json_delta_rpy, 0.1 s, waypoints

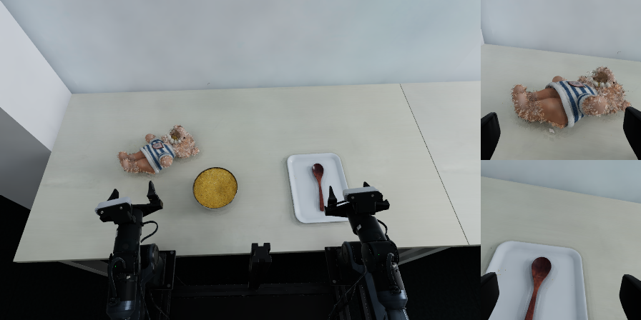R 174 -285 193, 94 -2 -35, 4 -99 14, 91. L 180 326 204, 97 16 -21, 18 -98 9, 100. Camera -143 22 931, 49 0 -87, -2 -100 -1

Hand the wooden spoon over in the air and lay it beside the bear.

{"right": {"position": {"x": 10.1, "y": 4.8, "z": 0.0}, "rotation": {"roll": 2.3, "pitch": 10.0, "yaw": -0.2}, "grip": 0.77}}
